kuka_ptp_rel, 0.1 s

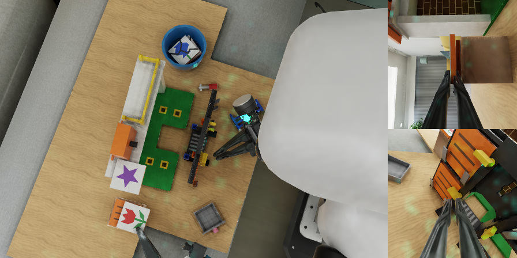R joints -17 -30 71 -6 -7 -22 6, 188 7 86, 67 69 -26, 72 -52 46, 6. L joints -20 33 -22 45 45 39 -50, 281 204 83, 76 -65 -1, 0 0 -100, 6. Camera 202 130 955, 6 -17 -98, -94 -34 0

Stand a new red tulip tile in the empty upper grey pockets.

R: PTP_REL {A1 0.25, A2 -0.62, A3 -0.66, A4 -1.08, A5 2.57, A6 1.02, A7 -0.62}
R: GRIP(22.0)
L: GRIP(0.0)
